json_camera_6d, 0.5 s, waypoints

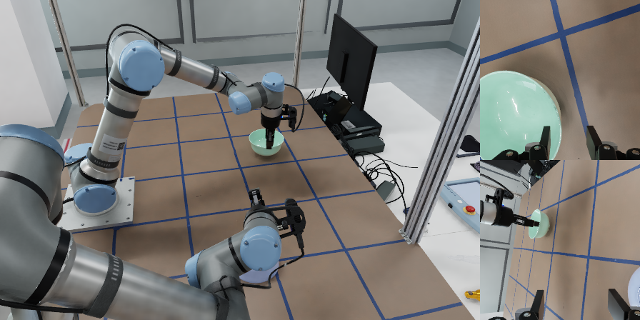R 54 130 976, 5 -11 99, 24 97 10, 64. L 117 -68 1456, 2 63 77, -6 77 -63, 38. Camera 915, 0 -81 -59
{"right": {"position": [0.054, 0.130, 0.976], "rotation": [0.969, -0.235, -0.078, 0.242, 0.965, 0.098], "gripper": 0.064}, "left": {"position": [0.117, -0.068, 1.456], "rotation": [0.998, 0.033, -0.048, -0.056, 0.773, -0.632], "gripper": 0.038}}

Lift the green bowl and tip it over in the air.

{"right": {"position": [0.054, 0.131, 0.976], "rotation": [0.969, -0.235, -0.078, 0.242, 0.965, 0.098], "gripper": 0.064}, "left": {"position": [0.117, -0.068, 1.461], "rotation": [0.999, 0.029, -0.043, -0.050, 0.780, -0.624], "gripper": 0.038}}
